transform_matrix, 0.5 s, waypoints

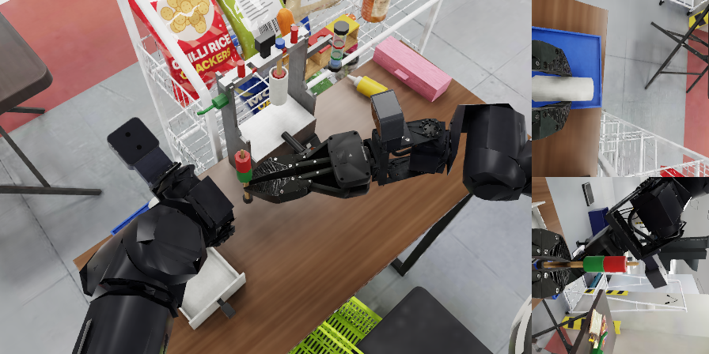R 429 127 199, 52 84 -14, 85 -53 0, 7. L 520 235 101, 49 2 -87, 4 -100 0, 31. Camera 178 310 774, 38 -31 -87, -65 -76 -1
right matrix: 0.071 0.849 0.524 0.429 0.120 -0.529 0.840 0.127 0.990 0.003 -0.140 0.199; gripper: 0.007
left matrix: 0.871 0.041 0.490 0.520 0.034 -0.999 0.022 0.235 0.491 -0.003 -0.871 0.101; gripper: 0.031

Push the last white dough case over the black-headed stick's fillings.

right matrix: 0.071 0.849 0.523 0.429 0.119 -0.528 0.841 0.127 0.990 0.003 -0.139 0.199; gripper: 0.000
left matrix: 0.617 -0.533 0.579 0.499 -0.508 -0.832 -0.225 0.208 0.601 -0.155 -0.784 0.219; gripper: 0.000
